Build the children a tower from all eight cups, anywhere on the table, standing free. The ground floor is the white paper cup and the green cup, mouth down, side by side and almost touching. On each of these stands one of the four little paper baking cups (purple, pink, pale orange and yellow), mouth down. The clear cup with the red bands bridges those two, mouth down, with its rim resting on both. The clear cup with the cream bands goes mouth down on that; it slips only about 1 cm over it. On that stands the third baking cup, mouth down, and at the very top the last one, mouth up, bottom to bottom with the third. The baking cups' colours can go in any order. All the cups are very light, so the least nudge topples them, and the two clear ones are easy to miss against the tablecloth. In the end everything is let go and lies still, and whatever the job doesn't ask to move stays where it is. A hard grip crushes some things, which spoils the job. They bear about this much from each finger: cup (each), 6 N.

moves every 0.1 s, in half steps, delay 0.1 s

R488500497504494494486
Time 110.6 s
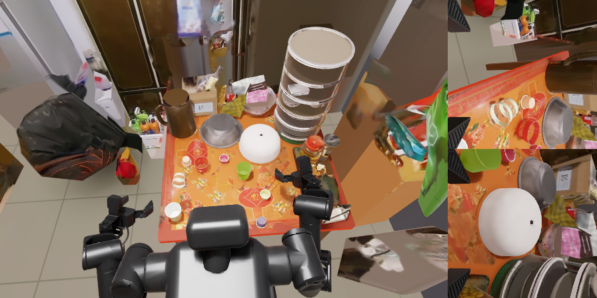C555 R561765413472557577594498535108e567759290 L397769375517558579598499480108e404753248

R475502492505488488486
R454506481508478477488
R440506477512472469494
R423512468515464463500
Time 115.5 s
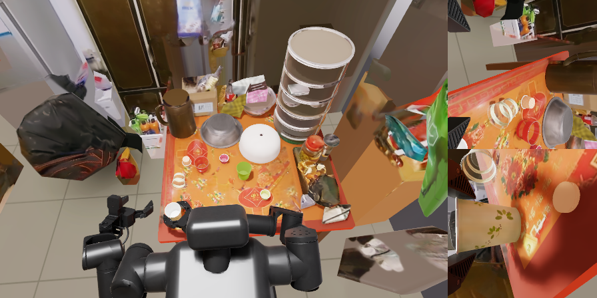C555 R427786367435550557434500425074e554749330 L397769375517558579598499480108e404753248

hold
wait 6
R500482500
R500466500
R501452510493502513500
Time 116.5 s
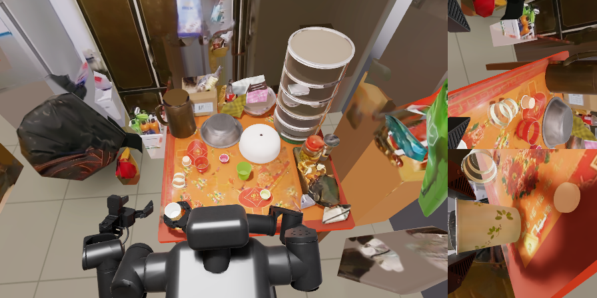C555 R427784367435551557434500425073e554749330 L397769375517558579598499480108e404753248

R503452516484506523500
R516470529471512534500
R521482532459512543500 Le487490493
R529494542453514544500 Le485490491
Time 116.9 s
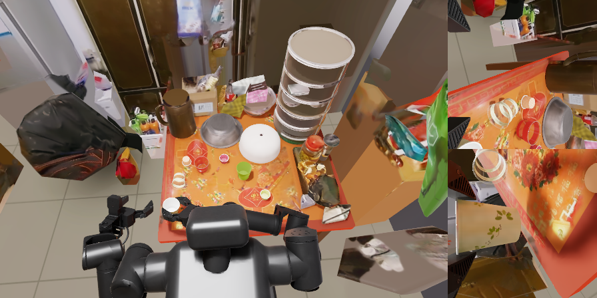C555 R427774370426544550435469431073e560750328 L398769375518558580598499479108e404753248

R530498546453514542500 L494502498
R528500548453514542500
R528502548451512542500
R528502548451512540500
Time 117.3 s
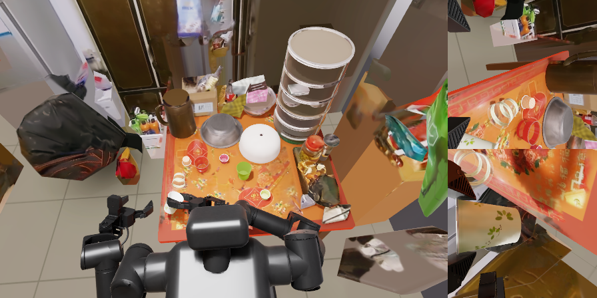C555 R431771377416535542448429454073e566751321 L397769375517558579598499479108e402752247

R528500552451512540500
R526498550449510540500 Le487490493
R526498552449508538500 Le485488491
R524494552449506538500 L512494501504506496471
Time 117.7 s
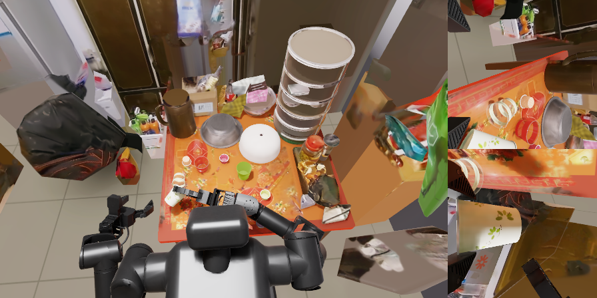C555 R435770385410525536468407483073e567752319 L397769375517558580598499479108e401752247

R524494554449504538500 L531484508507512489471
R522490556449504538500 L555472514513522481475
R523486560449502536500 L574458522518532475487
R518484555454500532500 L588454527524538468500
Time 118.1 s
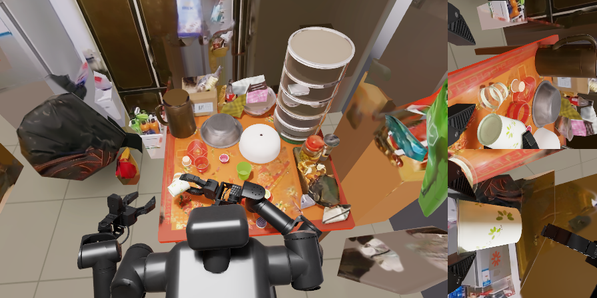C555 R439767394405511530495402521073e564752322 L405764377533550580594492467080e401752248

R518484553460500529500 L595452531525540462500
R513488539469500520500 L587464533521536464500e485514545
R508494531479500512500 L577472536518530471500e488516551
R503496516490500507500e498488520 L556488530511518481500
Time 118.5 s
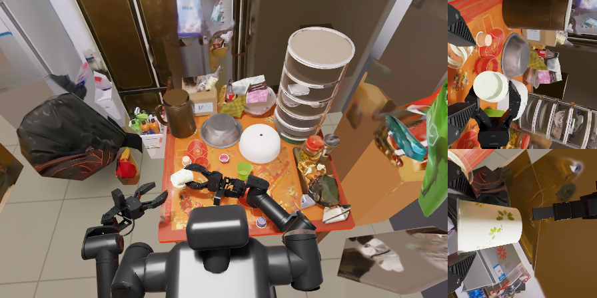C555 R441764403404501528512412546073e559751327 L424756383563526573578479441078e399754255

R503500508e505490514 L538494527505508490500
R502508502 L519496517502502494500
R504506502 L507496508
R504506502 L500496502
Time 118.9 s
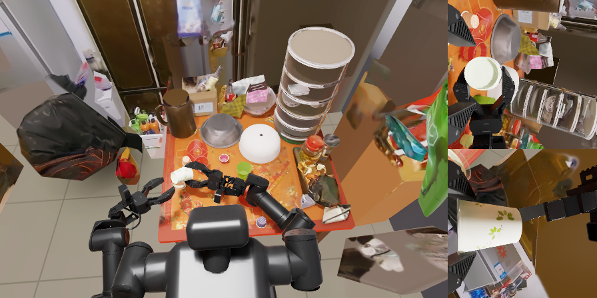C555 R441763404404499528514413548073e559749329 L430755387569519570572476435078e399757260

R504506502 L498496502
R502504502 L498496502
R502504502 L500496502
hold
hold
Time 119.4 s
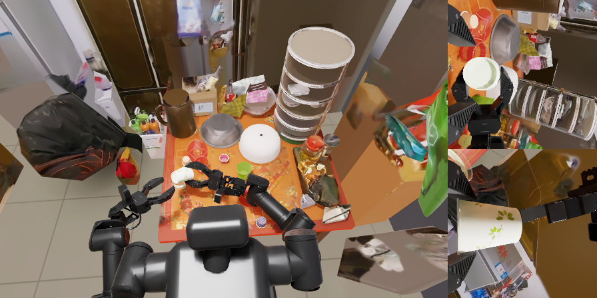C555 R442763404404500528514413548073e559749329 L430755387569519570572476435078e399757260

hold
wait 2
L507504510
L514506519500498502500
L526506530500498502494
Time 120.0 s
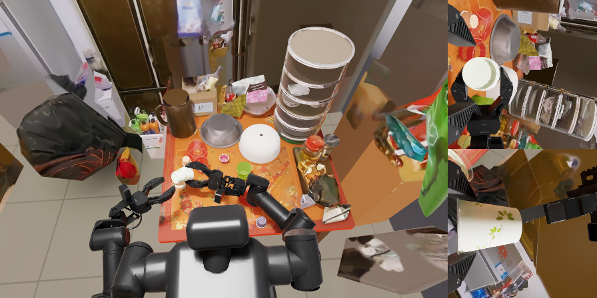C555 R442763404404500528514413548073e559749329 L431755388569519570573476436078e399757261

L537506537500500500494
L535506533500502500492
L528506528502502500495
L518504519500500500494
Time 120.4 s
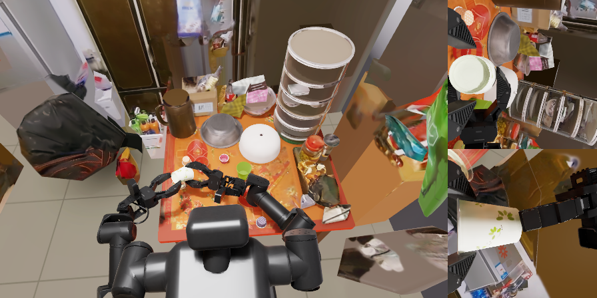C555 R442763404404500528514413548073e559749329 L438757395568519570573477436071e400759267

L511502511
L504498506500500500487
L502498502502500500489e492496501
L500500502502500500492e492496499
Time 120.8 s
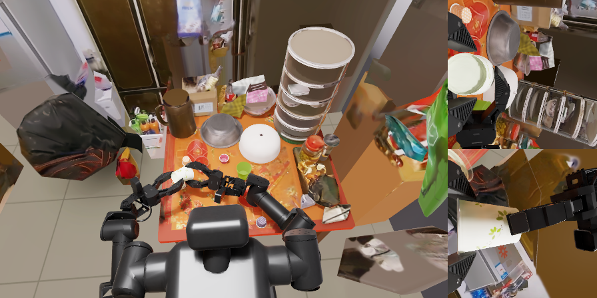C555 R442763404404500528514413548073e559749329 L439757396568519571573477436060e401759268

hold
hold
hold
hold
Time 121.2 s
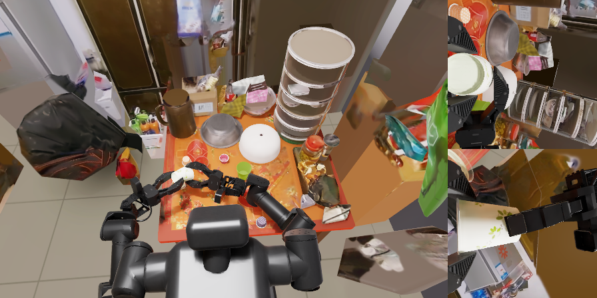C555 R442764404404500528514413548073e559749329 L439758396568519570573477436059e400759268

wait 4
R500498500500500500522
R500498500500500500522
R500500500500500500518
R502502500500500500508
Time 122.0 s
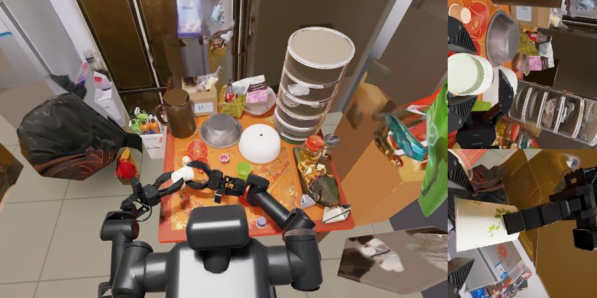C555 R442763404404500528514413548090e560749329 L439758396568519570573477436059e400759268

R516502495
R529502492
R545502486
R551502482
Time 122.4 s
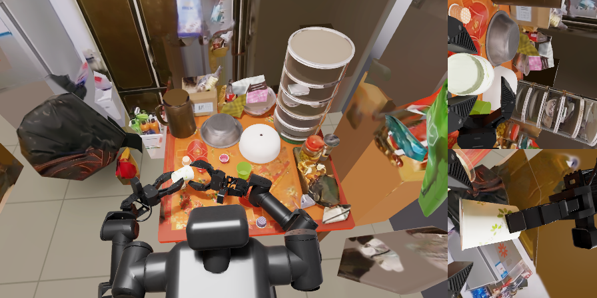C555 R446763403404499528515413548095e563749327 L439758396568519570573477436059e400759268

R557504482 L500500494499502508500
R557504482 L499502488497506514500
R568502477482510499500 L511508491494514529500
R580498472466522503500 L524514498491518541500
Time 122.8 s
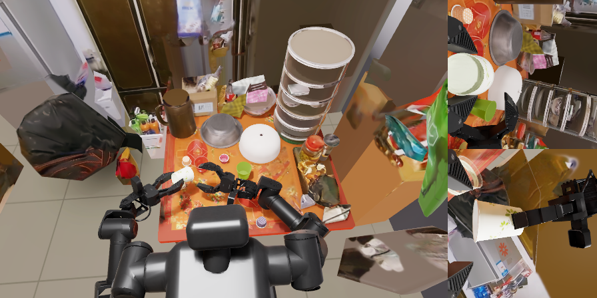C555 R457763401405500530515415550095e572749321 L439759395569526568572481434059e395757270

R594506469456528505500 L543512507492526549500
R602516476450530508500 L553516510492532551500
R609522487451530510500 L557518514490536553500
R610528493453528510500 L559520513488536553500
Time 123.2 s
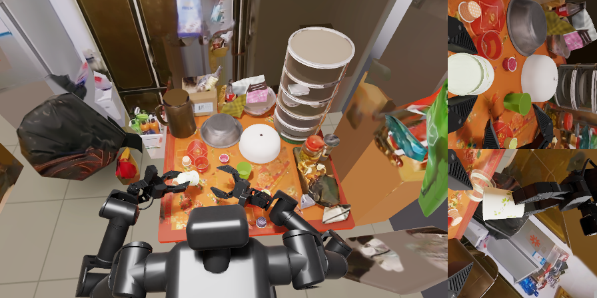C555 R477764398412508548532435569095e588747304 L447763396566554552562499422059e382748287

R611534505455526510500 L558522518488538551500
R609536512455524512500 L560524517488538551500
R608540518457522511500 L558528520486538551500
R606542522459520509500 L562528519484540549500
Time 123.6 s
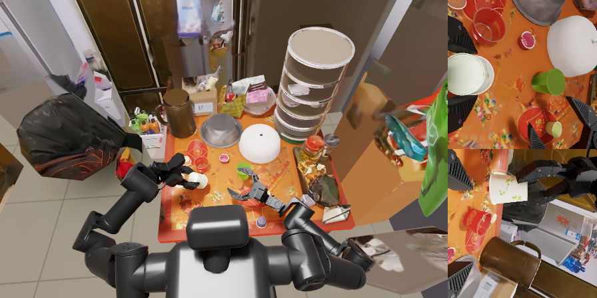C555 R502771401422519560552468579095e599739293 L460770399549583526534509406059e381731320

R599546530461518509500 L556534522483538545500
R593550539461518509500e508492493 L550538520483536541500
R570552547466516507500e490510505 L535544517487528533500
R546546551476514506500 L523546516490518523500
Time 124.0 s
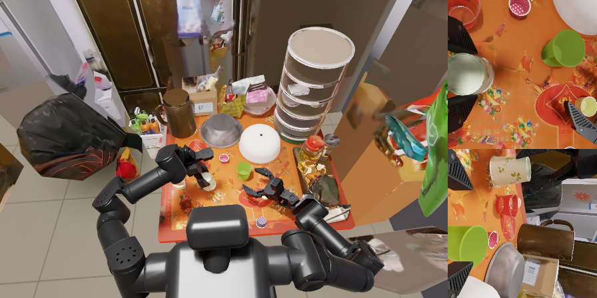C555 R518779407427531561562491578095e603735292 L470777401531595506509504401058e392719341

R511530543486506505500 L507542508493508513500
R491520533494502502500 L500534504
R487508517 L498518502
R494504504 L502508498
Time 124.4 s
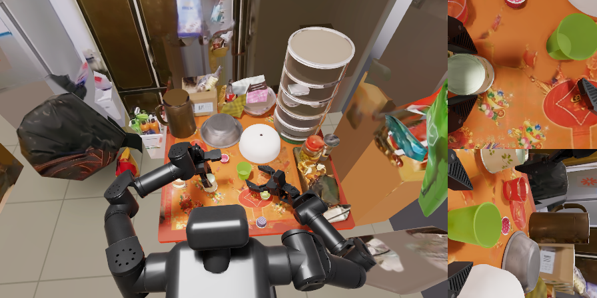C555 R520785415429534562566500575095e599739296 L472784403523597501503500400058e400717346

hold
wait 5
R489506509 L496502500502504500500
R477510518 L494506500502508500500
R464514527 L494512500
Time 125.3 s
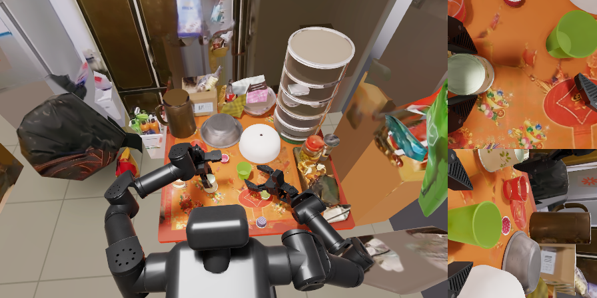C555 R518787416429534562566500575095e596741298 L472785403523597502500502400058e400718345

R460516533 L496516498
R464514529 L498514500
R474508524 L498510500
R483506517500500500489 L500504500
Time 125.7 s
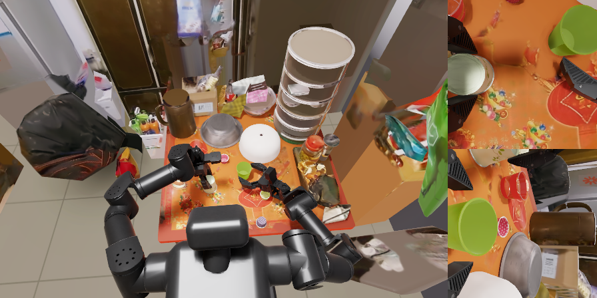C555 R512790421429534562566500575095e591745302 L471787403523597501500501400058e399718345

R489502511500500500489
R496502504500500500477
R500500502500500500482
R500500500500500500488
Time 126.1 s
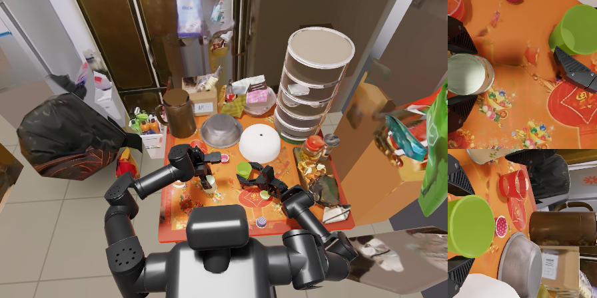C555 R510790423429534562566500576079e589746304 L472787403523597501500501400058e399719345

R500498500500500500495
hold
hold
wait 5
R500486500 L500500500500500500520
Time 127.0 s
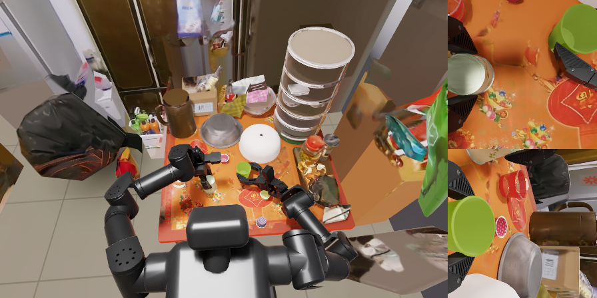C555 R510790423429534561565500576073e589746304 L472787403523597501500501400058e399719345

R500470500 L500500500500500500520
R504448502500502506500 L498500500500500500516
R506434500501504510500 L498498500500500500506
R512418495498508528500 L496484500
